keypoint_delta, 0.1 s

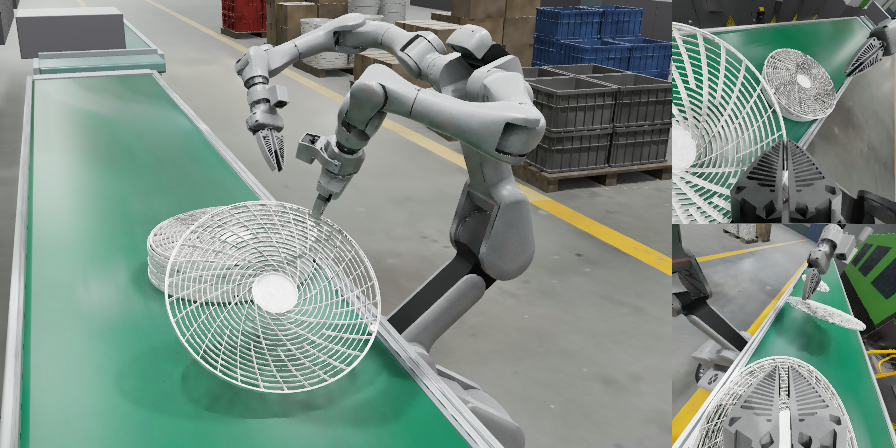R -159 557 1980, 23 72 -66, -75 -30 -59, 15. L -42 580 1659, -27 81 52, 41 -39 82, 5. Camera 873, 0 34 94, 100 0 0

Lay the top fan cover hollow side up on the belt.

R490511520496517521495513511 L495524516502515480507509487
